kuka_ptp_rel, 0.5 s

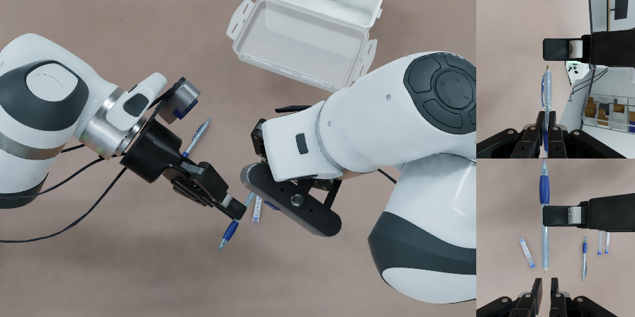R joints 64 -1 -6 -146 -4 169 -89, 291 -58 169, 24 33 -91, 44 80 40, 14. L joints 25 55 -77 -138 -48 164 40, 224 -5 161, -45 -80 -41, -24 -33 91, 8. Camera 0 -3 799, 43 -1 -90, 0 -100 1

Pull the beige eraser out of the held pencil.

R: PTP_REL {A1 0.69, A2 -0.13, A3 0.03, A4 -0.15, A5 -0.57, A6 0.03, A7 0.72}
R: GRIP(13.8)
L: GRIP(0.4)
